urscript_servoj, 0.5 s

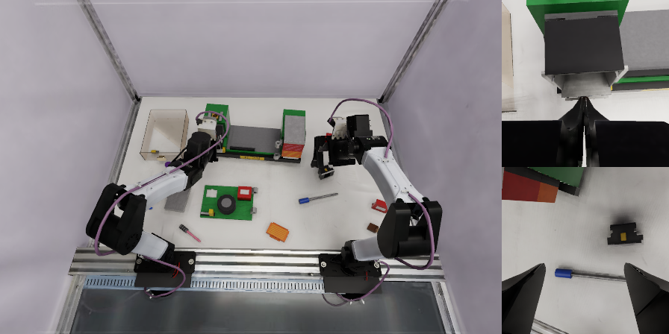R joints 4 82 64 -41 -17 -2, 321 -233 138, 47 33 -82, 25 -94 -24, 89. L joints -25 84 43 12 -15 -8, 389 169 125, 88 -12 -45, -13 -99 -1, 0. Camera -173 12 956, 50 1 -87, 2 -100 -1
servoj([0.0759, 1.4310, 1.1096, -0.7113, -0.2984, -0.0365]) # right
rq_move(0) # right
servoj([-0.4439, 1.4594, 0.7568, 0.2119, -0.2699, -0.1412]) # left
rq_move(255) # left

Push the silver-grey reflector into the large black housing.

servoj([-0.4287, 1.5050, 0.7876, 0.2396, -0.2379, -0.1240]) # left
